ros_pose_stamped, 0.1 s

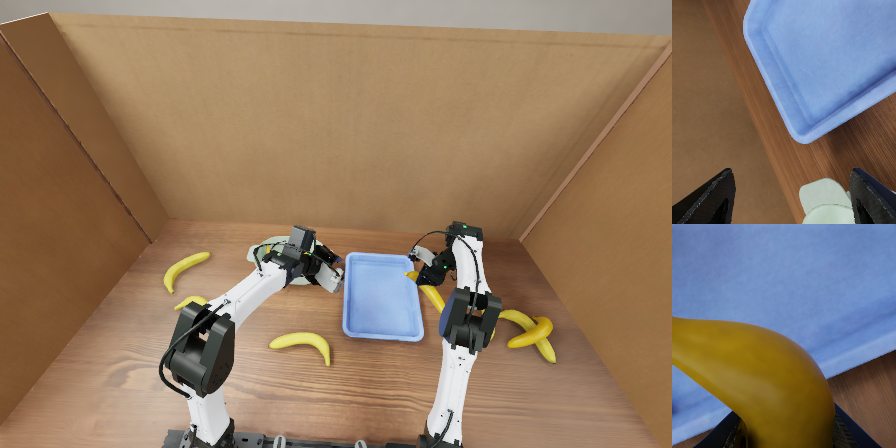R 466 -286 114, 3 39 -92, 88 -45 -16, 35. L 447 1 189, 44 -61 -66, -52 42 -74, 58. Camera -49 -19 901, 69 3 -72, 6 -100 2
right_pose: {position: {x: 0.4655, y: -0.2864, z: 0.1135}, orientation: {x: -0.845, y: -0.497, z: -0.112, w: 0.162}}
right_gripper: {position: 0.0349}
left_pose: {position: {x: 0.4468, y: 0.0010, z: 0.1890}, orientation: {x: -0.354, y: 0.838, z: -0.404, w: 0.093}}
left_gripper: {position: 0.0580}

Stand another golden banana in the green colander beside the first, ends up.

right_pose: {position: {x: 0.4665, y: -0.2548, z: 0.1414}, orientation: {x: -0.850, y: -0.468, z: -0.149, w: 0.190}}
right_gripper: {position: 0.0000}
left_pose: {position: {x: 0.4140, y: -0.0333, z: 0.1983}, orientation: {x: -0.294, y: 0.842, z: -0.444, w: 0.079}}
left_gripper: {position: 0.0583}
